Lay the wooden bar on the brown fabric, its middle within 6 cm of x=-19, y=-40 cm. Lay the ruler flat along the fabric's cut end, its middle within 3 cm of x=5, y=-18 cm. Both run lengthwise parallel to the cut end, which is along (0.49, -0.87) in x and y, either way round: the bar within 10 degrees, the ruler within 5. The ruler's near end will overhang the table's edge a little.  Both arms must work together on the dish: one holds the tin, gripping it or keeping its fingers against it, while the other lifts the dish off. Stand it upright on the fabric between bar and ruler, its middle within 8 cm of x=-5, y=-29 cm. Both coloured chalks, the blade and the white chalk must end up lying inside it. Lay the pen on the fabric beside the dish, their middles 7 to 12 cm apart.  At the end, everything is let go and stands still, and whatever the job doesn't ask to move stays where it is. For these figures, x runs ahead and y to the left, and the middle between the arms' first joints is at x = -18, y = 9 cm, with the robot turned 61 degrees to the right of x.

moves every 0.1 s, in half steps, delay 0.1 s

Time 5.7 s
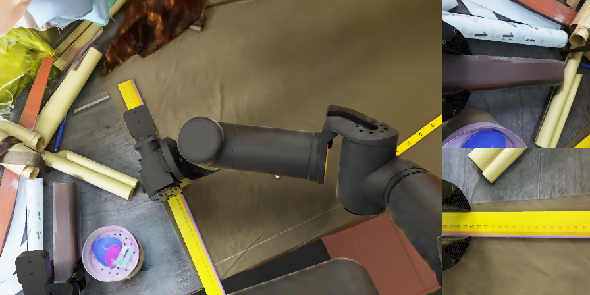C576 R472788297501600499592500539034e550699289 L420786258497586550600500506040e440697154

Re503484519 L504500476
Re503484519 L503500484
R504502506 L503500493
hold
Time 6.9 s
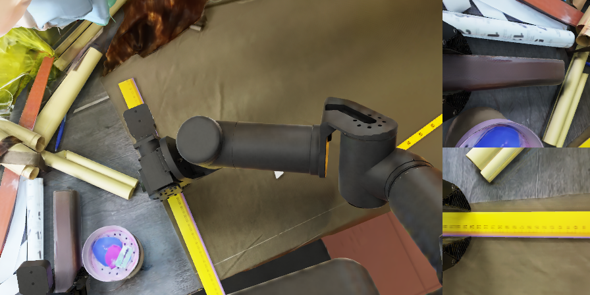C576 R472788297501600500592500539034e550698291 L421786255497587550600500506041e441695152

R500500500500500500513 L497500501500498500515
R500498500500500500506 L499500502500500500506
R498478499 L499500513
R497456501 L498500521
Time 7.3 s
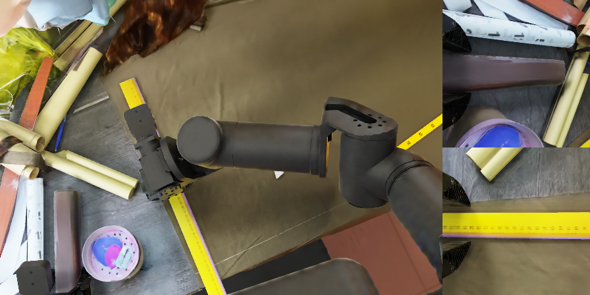C576 R473787297501600500592499539047e552697292 L421786255497587550600500506055e441696153

R512440503501492503490e534478536 L495500522
R529432508502484505490e552468551 L495500522
R574458521508466506492 L496502514500500500460
R601484517508454508500 L498502506500500500460
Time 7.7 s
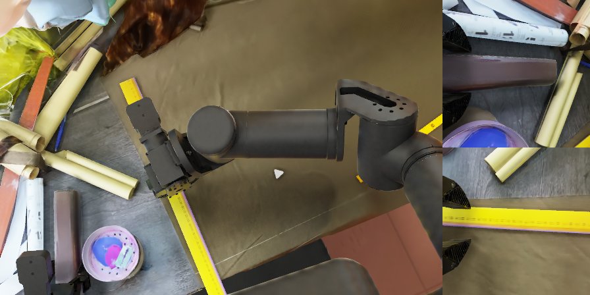C576 R479776298498600501586501550038e562693298 L421786260497586550600500506047e440698155

R621500517507450505500 L498502499498498499460
R617498517507450505500 L498502499498500499460
R618498518507450505500 L499488497500500500460
R618498518507450505500 L499474497499500502460
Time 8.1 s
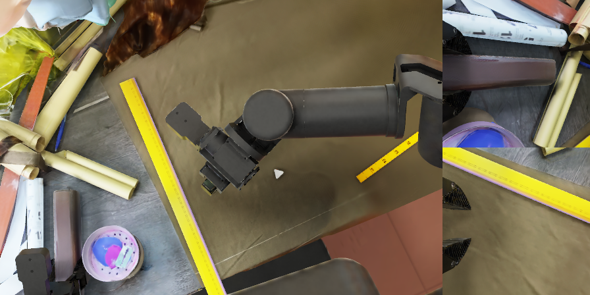C576 R504777302493600504563502578037e582686303 L421786259497587549600499506041e440698156

R610498517507454505500 L499458502
R601498513505456504500 L496448509
R577498507503466503500 L495452507
R558496507503476503500 L495458507
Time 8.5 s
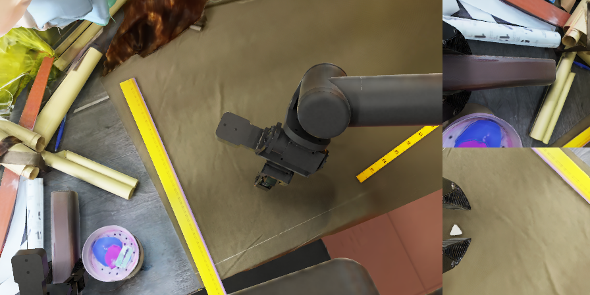C576 R524777305488599504536500593037e598679303 L421778259497587549600500506041e440697155

R528496501501488503500 L498474506
R509496499 L497488507
R496498498 L498496504
R496498500 L498496504
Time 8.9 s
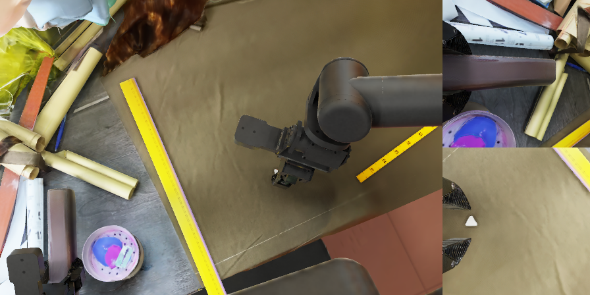C576 R528777305487599504532500595037e603676303 L421776259497587549600500506041e440697154

L498496504
L498496504
L498496504
L498496504
L498496504
hold
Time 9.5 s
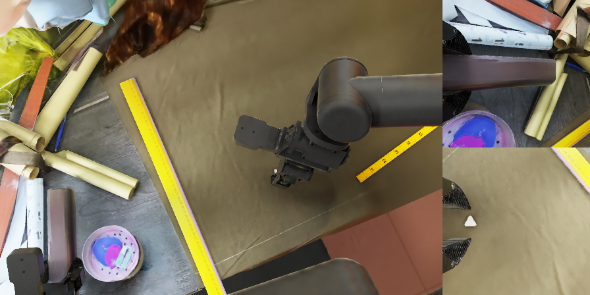C576 R528777305487599504531500595037e603676303 L421775259497587549600500506041e440697154

hold
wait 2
R501518498 L498478499
R501538498500498500500 L498454499
R504550491 L498420504
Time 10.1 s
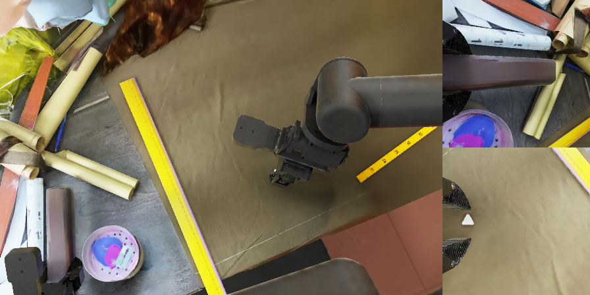C576 R527780306486599505531500595037e602677302 L420771259497587549600500506041e440697155

R505550489 L503400503
R504538491 L526398535504498495490
R505528493 L550410561505496493490
R502516496500500500462 L575444589507494490490
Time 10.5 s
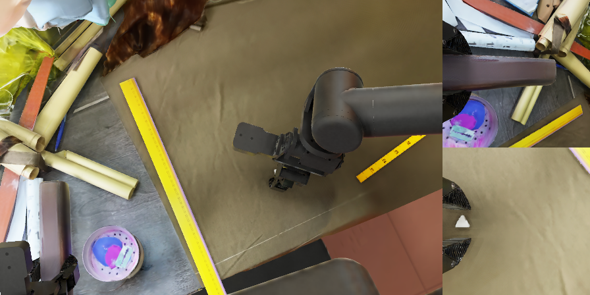C576 R527787305487599504530500595037e601680302 L426754264500587550600497507041e438701162

R502508496501500498462 L585470595503492488490e458536608
R502504496500500500472 L608480609503492484490e483548626
R504504500500500500484 L625484621502494481490e496548631
R508484501500500500484 L633492622502494479490e508542623
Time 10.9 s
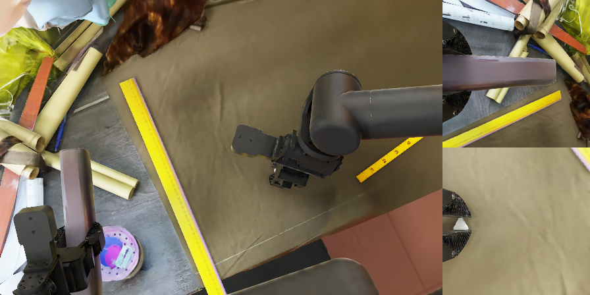C576 R527788305487599504530500595017e601680302 L440750279501586551599491513041e436707178

R510466502500500500484 L632502613502494481490e518532606
R521444511499500502490 L623510589501496483490
R528434521501498507490 L613516577503496484490
R554440541503496514490e585444473 L617518572503494484490
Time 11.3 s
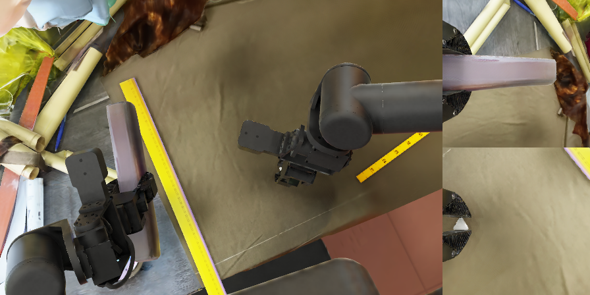C576 R531779306485599504529501596017e609674300 L463752299508584553596480518041e441714195

R576450550499494522490e607430452 L620522566503492484490e540514548
R595458553499494523490 L623526563503492484490e534508538
R598462551499494523490 L620532556502494486490
R601464550499494523490 L627530554503494482490
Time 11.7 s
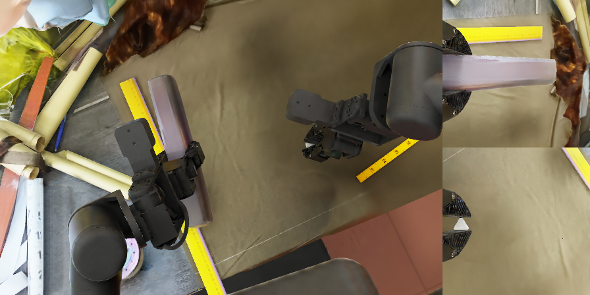C576 R546769317467594502523506597017e626660291 L485757313512582556592470524041e452717204

R602464552499494523490 L625530553503494482490
R599470549498494521490 L623530553503492484490e545500541
R591476547499496517490 L623530553504492485490e541496546
R570484534499498513490 L621534554504494486490
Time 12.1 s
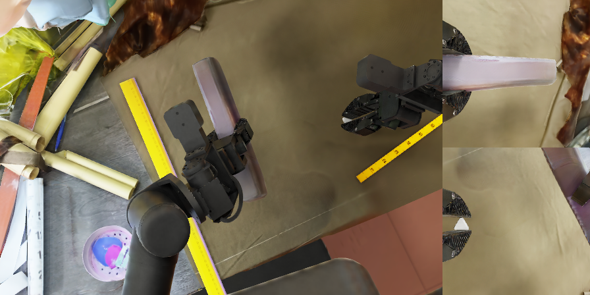C576 R563761327451587498515510598017e637649280 L508763324517578560586459530041e462717213

R556488526498500510490 L623536553502494486490
R530494511 L598546546502496490490
R515502504 L575560539503500497490
R502502496 L547564527
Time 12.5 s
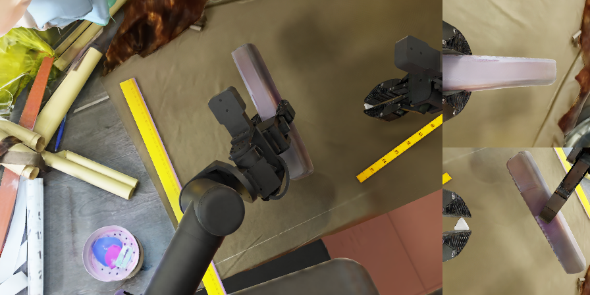C576 R570760331447585498515511598017e638647278 L528773334522576561580450533041e464713226

R502502496 L528560521
R502502496 L512544512
R502502496 L501530507502504505490
L506514502
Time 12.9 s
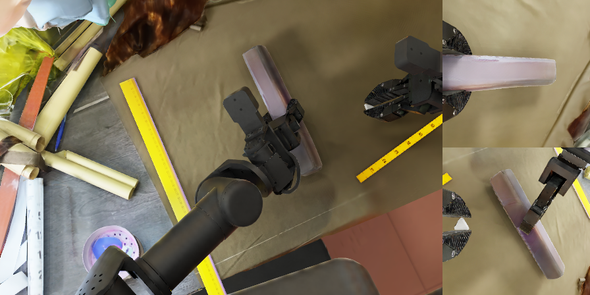C576 R570760331447585498515512598017e638647278 L531782336521576561581451533041e461708238

L503502503
hold
L504500502
hold
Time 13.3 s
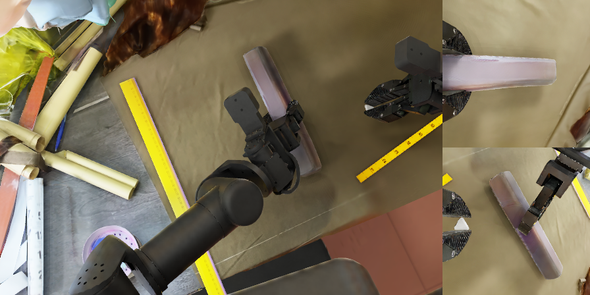C576 R570760330447585498515512598017e638647278 L531783336521576561581452532041e460706241

hold
L504498500
L504498500
hold
hold
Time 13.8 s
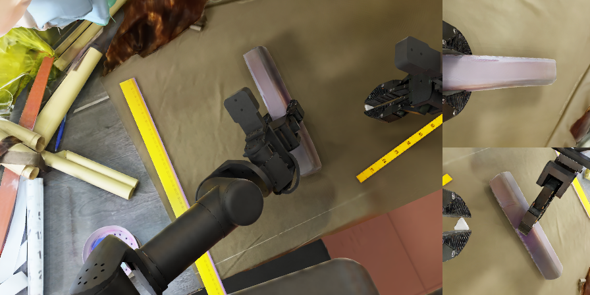C576 R570760330447585498515512598017e638647278 L532783337521576561581451532041e460706241

hold
hold
L500500500500500500516
L500500500500500500516
L500500500500500500514
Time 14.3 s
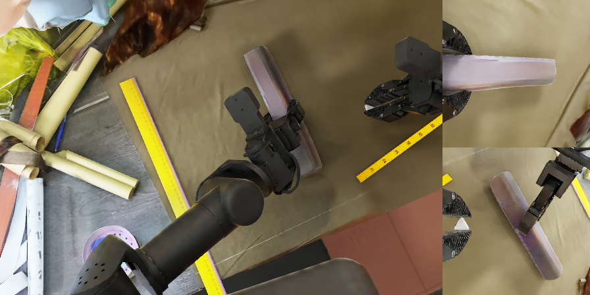C576 R570760330447585498515512598016e638647278 L532782337522576562581451532050e460706241

L496502498499498502507
L496504498
L499504497
L492486483500500500518e481508483
